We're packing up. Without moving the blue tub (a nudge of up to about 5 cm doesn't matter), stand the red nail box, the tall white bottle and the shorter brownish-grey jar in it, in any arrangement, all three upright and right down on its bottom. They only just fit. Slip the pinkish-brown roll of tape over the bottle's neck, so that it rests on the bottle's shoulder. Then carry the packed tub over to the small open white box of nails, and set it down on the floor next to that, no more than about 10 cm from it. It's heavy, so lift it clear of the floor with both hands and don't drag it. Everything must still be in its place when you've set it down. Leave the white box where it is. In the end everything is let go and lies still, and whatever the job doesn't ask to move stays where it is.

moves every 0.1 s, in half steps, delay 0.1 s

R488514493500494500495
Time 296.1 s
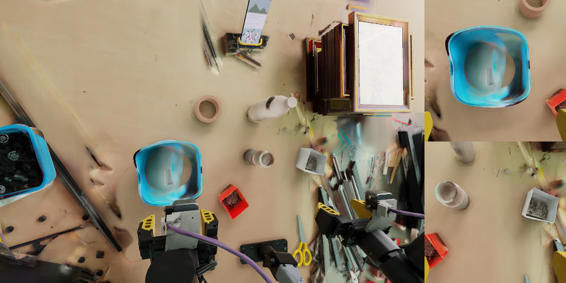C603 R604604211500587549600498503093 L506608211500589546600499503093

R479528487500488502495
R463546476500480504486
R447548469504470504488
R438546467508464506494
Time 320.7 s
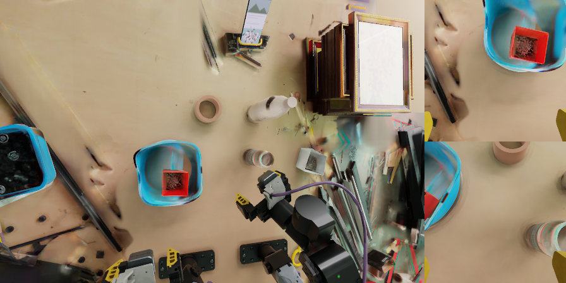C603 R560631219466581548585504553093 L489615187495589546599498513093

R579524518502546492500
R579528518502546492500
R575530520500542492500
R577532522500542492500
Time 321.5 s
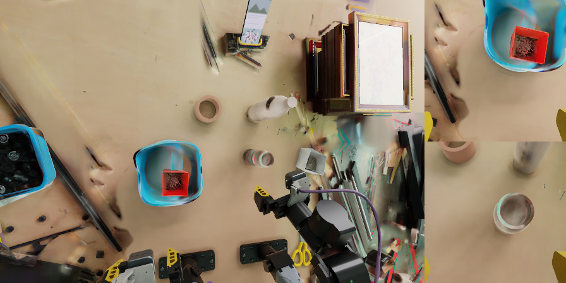C603 R576631221482580558597503526093 L489615187495589546599498513093

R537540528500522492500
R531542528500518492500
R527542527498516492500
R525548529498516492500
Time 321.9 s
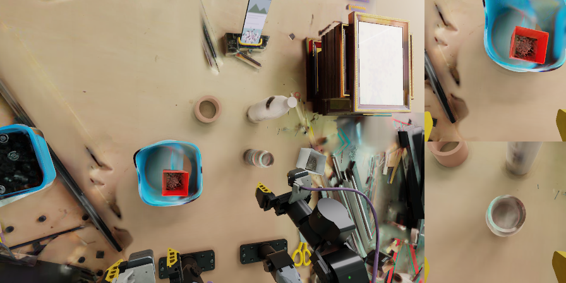C603 R577632222484579560597503522093 L489615187495589546599498513093

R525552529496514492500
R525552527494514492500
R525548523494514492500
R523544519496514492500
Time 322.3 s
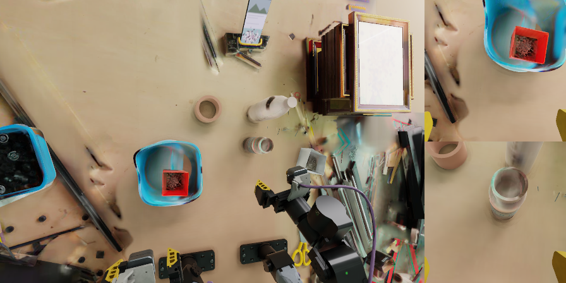C603 R577633224484578560598503522093 L489615187495589546599498513093

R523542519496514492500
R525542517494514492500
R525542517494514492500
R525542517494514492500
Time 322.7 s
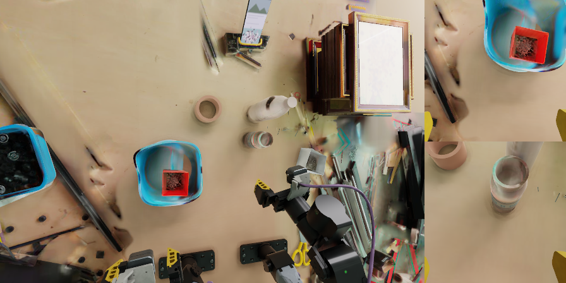C603 R577634224484578560598503521093 L489615187495589546599498513093

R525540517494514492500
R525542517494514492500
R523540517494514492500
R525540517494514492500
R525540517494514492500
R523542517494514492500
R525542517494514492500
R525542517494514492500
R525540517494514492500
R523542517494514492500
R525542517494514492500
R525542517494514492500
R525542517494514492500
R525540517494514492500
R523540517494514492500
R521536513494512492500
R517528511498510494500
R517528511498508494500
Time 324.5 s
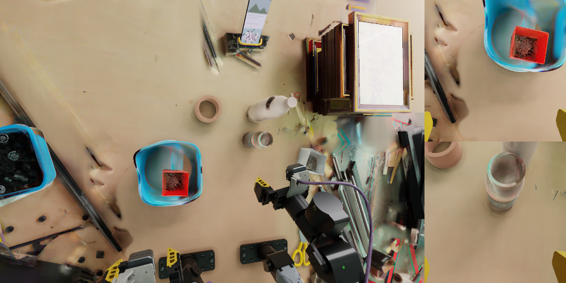C603 R578635225486579560598502519093 L489615187495589546599498513093

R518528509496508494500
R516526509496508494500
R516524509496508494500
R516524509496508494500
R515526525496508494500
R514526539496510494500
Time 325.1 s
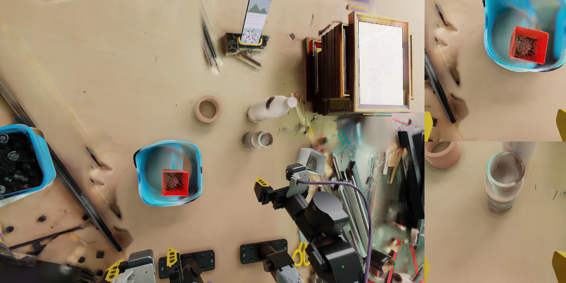C603 R578636225486579560598502519093 L489615187495589546599498513093

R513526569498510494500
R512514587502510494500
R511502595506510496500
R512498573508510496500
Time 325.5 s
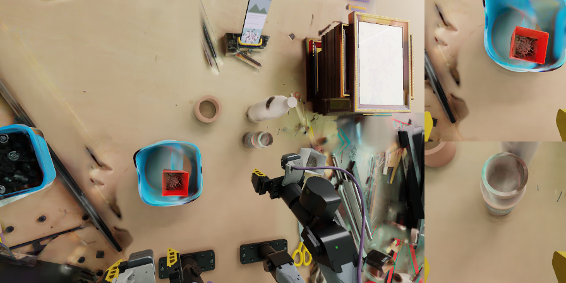C603 R578640232488582556598502518093 L489615187495589546599498513093

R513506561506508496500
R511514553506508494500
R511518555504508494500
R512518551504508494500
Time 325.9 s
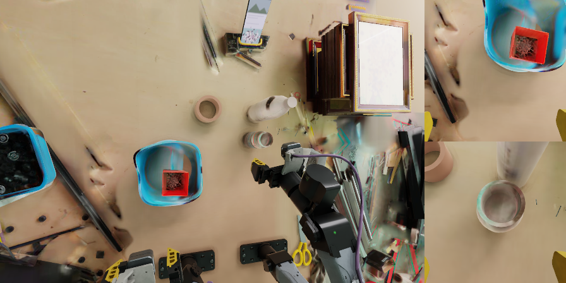C603 R578641238488581557598502517093 L489615187495589546599498513093

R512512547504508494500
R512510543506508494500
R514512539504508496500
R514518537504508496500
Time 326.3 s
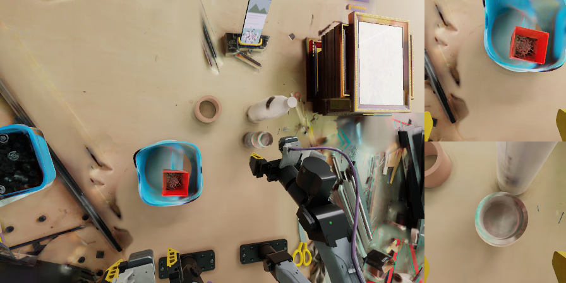C603 R577642242488581558598502517093 L489615187495589546599498513093

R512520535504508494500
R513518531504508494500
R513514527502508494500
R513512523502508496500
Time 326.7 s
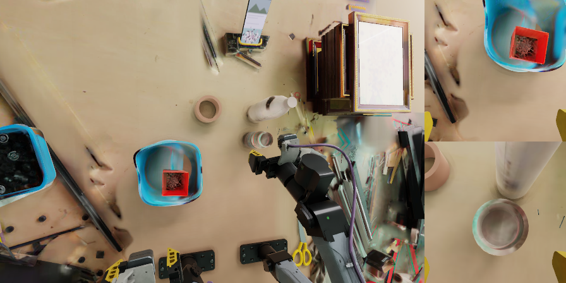C603 R577643244488580558599502517093 L489615187495589546599498513093

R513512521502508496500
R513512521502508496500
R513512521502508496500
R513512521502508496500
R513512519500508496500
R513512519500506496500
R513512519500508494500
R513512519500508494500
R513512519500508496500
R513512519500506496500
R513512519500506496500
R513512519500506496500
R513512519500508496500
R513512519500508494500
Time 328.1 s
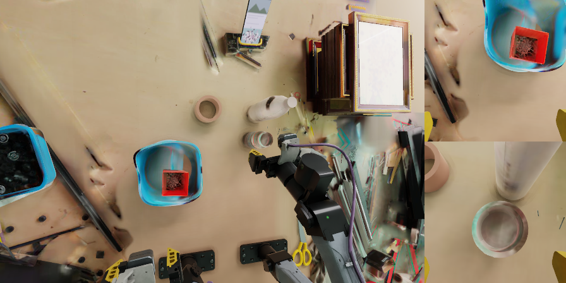C603 R577643245488580559599502517093 L489615187495589546599498513093

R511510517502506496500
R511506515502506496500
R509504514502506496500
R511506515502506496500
